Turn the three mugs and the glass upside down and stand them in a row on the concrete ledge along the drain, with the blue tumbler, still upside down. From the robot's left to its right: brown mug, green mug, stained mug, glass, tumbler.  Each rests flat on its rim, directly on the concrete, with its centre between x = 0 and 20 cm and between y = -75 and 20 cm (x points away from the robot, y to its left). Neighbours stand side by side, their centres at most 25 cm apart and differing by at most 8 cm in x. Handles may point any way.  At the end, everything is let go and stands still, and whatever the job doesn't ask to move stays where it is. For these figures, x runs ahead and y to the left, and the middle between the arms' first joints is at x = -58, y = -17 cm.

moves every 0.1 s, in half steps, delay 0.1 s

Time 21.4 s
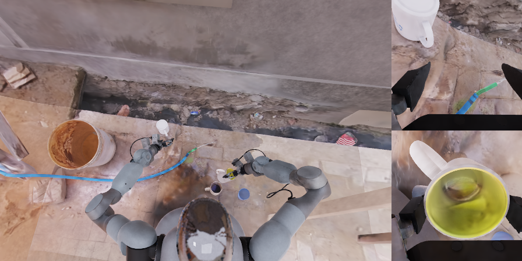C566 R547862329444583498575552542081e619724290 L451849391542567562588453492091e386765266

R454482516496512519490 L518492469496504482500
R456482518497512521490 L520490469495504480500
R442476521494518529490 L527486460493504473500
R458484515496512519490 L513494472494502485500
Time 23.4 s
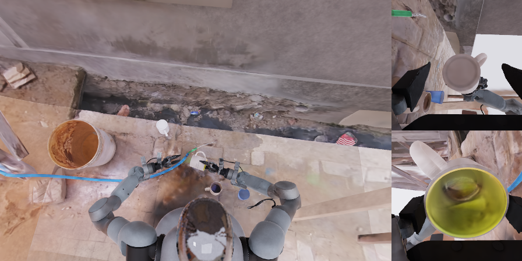C566 R501843346408508538506600493081e605763281 L475840355592513537512401505091e387768263

R477486509499504508490 L510494485497502492500
R483486508499504508490 L508494487499500494500
R485488506499504508490 L508496487499500494500e495490511
R485488506499504506490 L508494487499502494500e496488517
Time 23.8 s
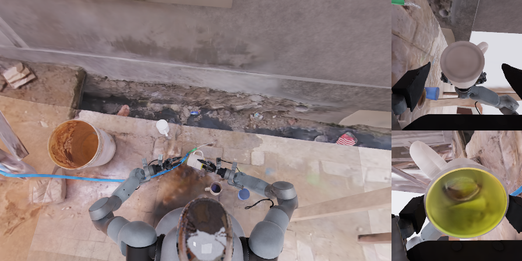C566 R497842347409505540501600492081e603765282 L477839351593509536507400506091e387768263

R485488508501502506490 L509496489499502496500
R485486508501502506490 L505498491
R489488505e497510492 L503498494
R494492503e501506492 L502496498e499494508
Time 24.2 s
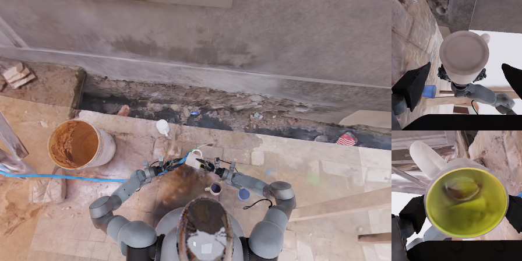C566 R494841348409502542499600492081e602766281 L478839349593507536505400507091e387767265

R496492501 L500496502e499494510
R498492500 L500496502
R498492500 L500496502
R498492500 L500496502
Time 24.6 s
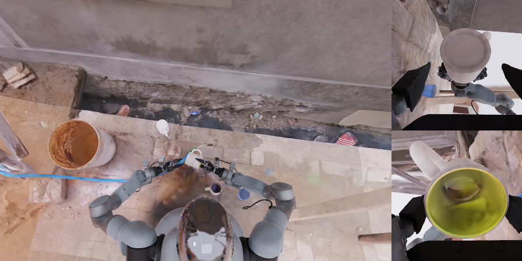C566 R494841349409502542499600492081e602767281 L478839349593507535505400507091e387766265

R498494500 L500496502
hold
hold
hold
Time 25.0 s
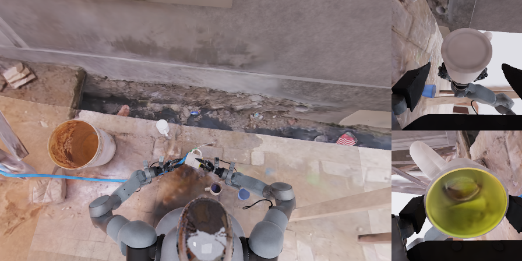C566 R494840349409502542498600492081e602767281 L478839349593507536505400507091e387766265

L515494504
L531490506
L541492509
L542496511
L534500512e513502527
